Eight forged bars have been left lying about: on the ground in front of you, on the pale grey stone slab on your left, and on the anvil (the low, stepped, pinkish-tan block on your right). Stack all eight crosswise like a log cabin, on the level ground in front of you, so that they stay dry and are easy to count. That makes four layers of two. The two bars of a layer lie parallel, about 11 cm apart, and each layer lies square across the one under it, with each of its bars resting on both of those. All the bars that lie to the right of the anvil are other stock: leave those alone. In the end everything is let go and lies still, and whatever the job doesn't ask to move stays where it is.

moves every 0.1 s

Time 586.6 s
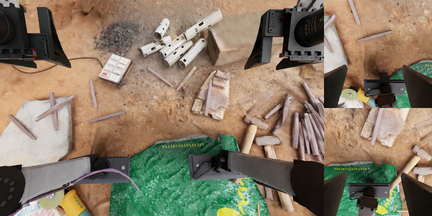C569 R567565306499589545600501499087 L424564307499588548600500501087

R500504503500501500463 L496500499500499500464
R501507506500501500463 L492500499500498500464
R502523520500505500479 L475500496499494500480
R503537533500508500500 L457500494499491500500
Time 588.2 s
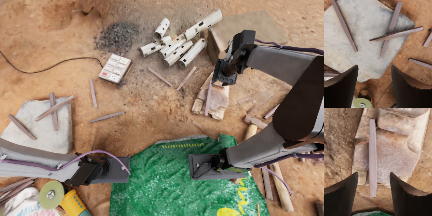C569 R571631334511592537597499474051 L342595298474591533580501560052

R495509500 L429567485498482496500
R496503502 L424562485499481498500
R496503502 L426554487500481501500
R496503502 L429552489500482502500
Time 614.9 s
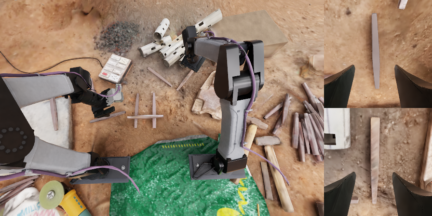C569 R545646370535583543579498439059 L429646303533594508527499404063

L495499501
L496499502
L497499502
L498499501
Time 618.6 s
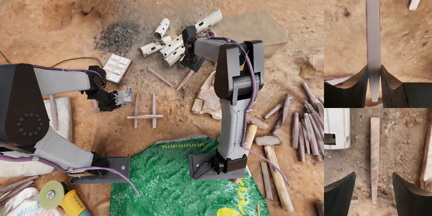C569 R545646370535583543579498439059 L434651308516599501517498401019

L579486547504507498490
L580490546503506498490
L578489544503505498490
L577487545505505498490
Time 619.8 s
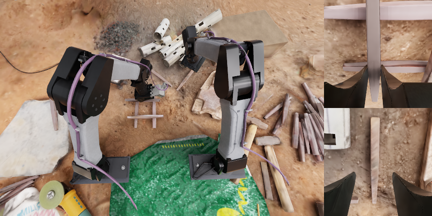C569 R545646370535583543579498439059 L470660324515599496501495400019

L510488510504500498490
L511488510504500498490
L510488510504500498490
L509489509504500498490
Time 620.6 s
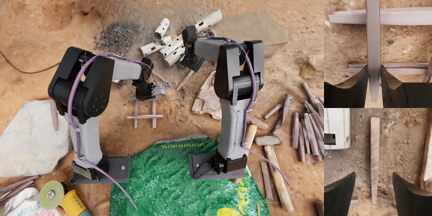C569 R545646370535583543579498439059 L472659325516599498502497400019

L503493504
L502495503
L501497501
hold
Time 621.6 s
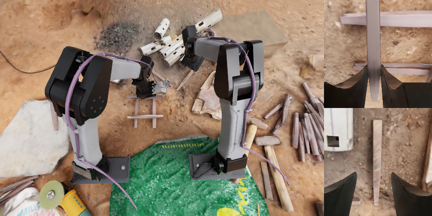C569 R544646372535582546579501439055 L473657328518598502502501400019

R498553494496500501500 L502522493496500502490
R499563487493500501500 L500522491495500502490
R500563484492500501500 L498522491495500502490
R500547487494501501500 L497520490495500503490
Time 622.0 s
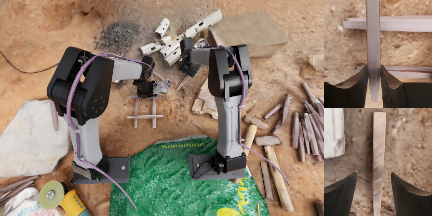C569 R544662371534584543579499439055 L474658328518598503502502400019

R500533490496501501500 L497519490495500502490
R500520493 L497519490495500503490
R500513494 L496519490495500503490
R501511494 L496520490495500502490
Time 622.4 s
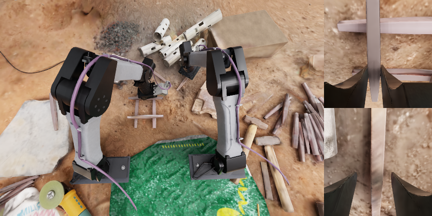C569 R543665371533584542579499439055 L474661327517599500502500400019

R501511494 L497517494497500502490
R501511494 L498510497
R501511493 L498506497
R501509494498500500460 L498506497499499501529
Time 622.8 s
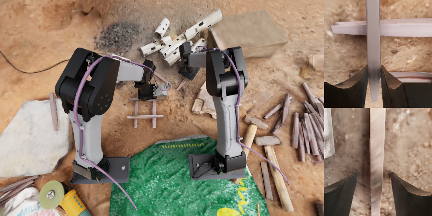C569 R544667370534585542579499439046 L474663326517599499502499400021

R501506496498500500460 L498506497499499501529
R500505496498500501464 L497506496498500501522
R499505497499500501482 L497506495
R498505497499500501483 L497506495
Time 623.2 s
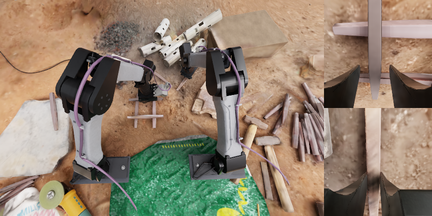C569 R544667370534584541579498438019 L474663327517599500502499400046

R498505497499500501483 L497504496
R499505497 L498502497
R498494497 L499493500
R498484498 L500485501501500500500
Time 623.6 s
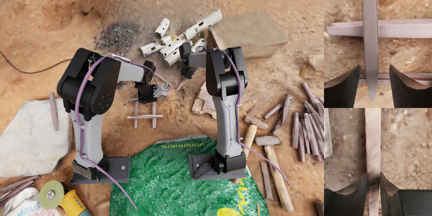C569 R544667370534584541579498438019 L474664325516599497502497400046

R494464494499498502490 L497464508503497499500
R490443492500497502490 L496443516506494497500
R475428480502491502490 L476424528509481495500
R459413477507486502490 L457415537511469493500
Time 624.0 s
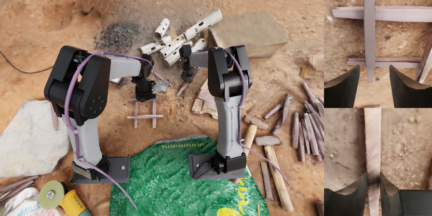C569 R542665358532590530580491441019 L470651326516599497510496401046

R440413475512480503490 L432431539511455492500
R429421473514476504490 L421450536509449492500
R429440465512475504490 L419475529506446492500
R434456456508475503490 L420488527505445492500
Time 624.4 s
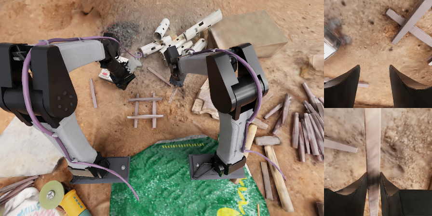C569 R520653343520590539592496461019 L443639338518597515559501419046

R437463453507476502490 L420491527507444493500
R436463455508476503490 L419493528507443493500
R435459459509477504490 L418497524506443494500
R435458461509478505490 L416498523506442495500
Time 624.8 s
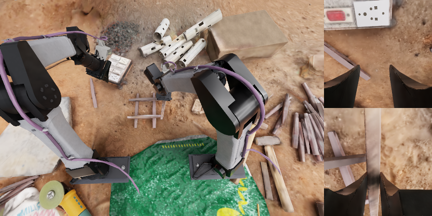C569 R501653322510591540599495487019 L417638347511594531594501466046

R448471473508483505490 L417497523506443497500
R462485482507487504490 L417496523507444499500
R479492497507494503490 L434501515504455500500
R489496507507497502490 L451507506501465500500
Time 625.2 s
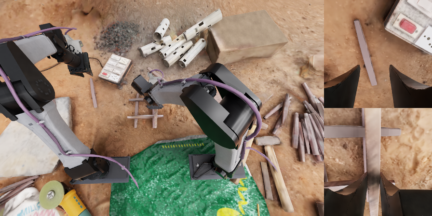C569 R490655313502591541600498500019 L394639354495593538599499516046

R493494510507499502490 L474517494497478499500
R495491508506499500490 L489525486494487499500
R495485508506499500490 L493518487495492500500
R493482511506499501490 L493512489497494501500
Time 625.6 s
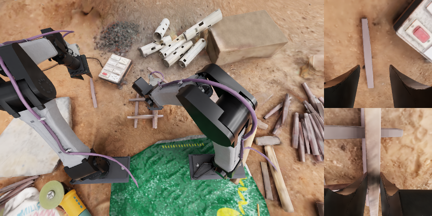C569 R490657313502591541600498500019 L392643354493594534596497527046

R493482511506499501490 L493508490497496501500
R493482511506499501490 L493508489497496501500
R493482510506499501490 L493507490497497501500
R492483510506499502490 L493507490497497501500
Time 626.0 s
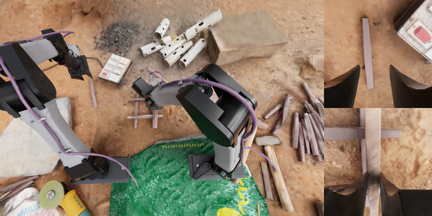C569 R491657313503591542600497500019 L392644353492594534596498529046

R492483509505499502490 L494506491498497501500
R492484509504499503490 L495504493
R492485509504499503490 L497502497
R493488507503500503490 L498498500
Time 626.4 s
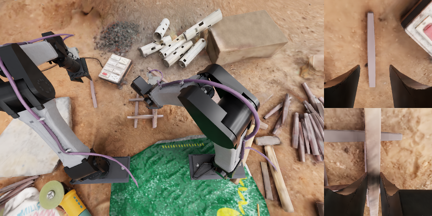C569 R489654315502589545600498501019 L390646351491595531595499531046

R496493504 L500498501
R499499501
hold
L500498501
L500498501
L500498501
L500498501
L500498501
L500498501
L500498501
hold
L500498501
L500498501
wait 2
R500506499 L500506496499501500500
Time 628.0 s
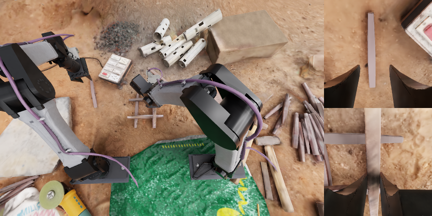C569 R489653316501589546600499501019 L390646351491594532595499531046

R499511500498500500490 L500514492
R500518500 L500531481496502499500
R501524498496501498490 L500544472494502499500
R502524497496501498490 L502547471493503499500
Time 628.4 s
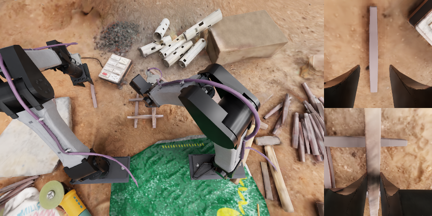C569 R487654316499588547600500501019 L389654347490595531595500531046

R504521496496501497490 L505549471492503498500
R503514498497501498490 L507542476493503498500
R502512499 L507535480494502498500
R502512499 L504523486495502498500
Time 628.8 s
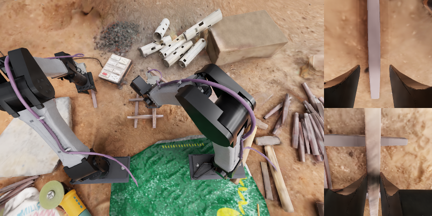C569 R488656316500589546600499501019 L391664341492596527595500530046

R502512499 L502515491496501499500
R502514499 L501512493497501499500
R501513499 L502512493497501499500
R500508500 L502512493497501499500
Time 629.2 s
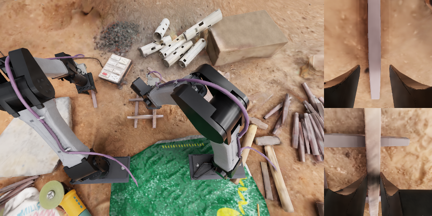C569 R488659315501590544600498501019 L391664341492596527595500530046

R500505500 L502512493497501499500
R501505500499501500529 L502511494497501499460
R501505500500501500529 L501508495498501499460
R501505499499500500523 L501503498499501500474
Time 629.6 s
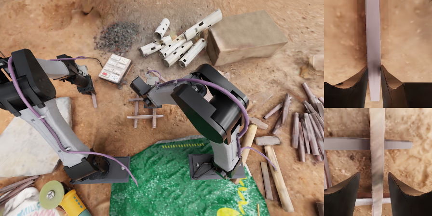C569 R487658317500589546600500501046 L391666340493597525595499530019

R506508495 L500503498499501500482
R506508494498500498500 L500503498499501500482
R506508494498500498500 L500503498499501500482
R506508494498500498500 L500503498
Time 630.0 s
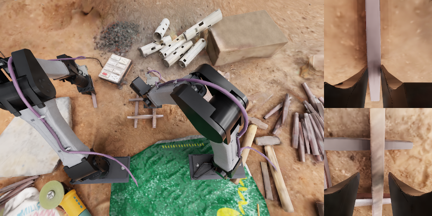C569 R487659317500589546600500501046 L391666340493597525595500530019

R505498496 L500492499
R503488497499500500500 L499482500500501500490
R498466506501498501500 L504463498
R491444516504497504500 L508443497500502501490
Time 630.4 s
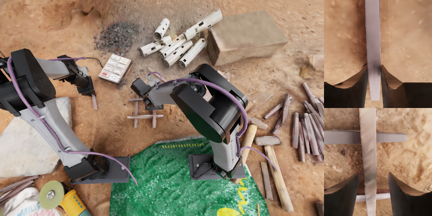C569 R490659314505591541600494501046 L393666335496598518596499529019

R488429542508488505500 L526428496503504502490
R487421565511481506500 L540416502508506504490
R495441581511472503500 L559427501510508504490
R501464584510465499500 L575447497509510503490
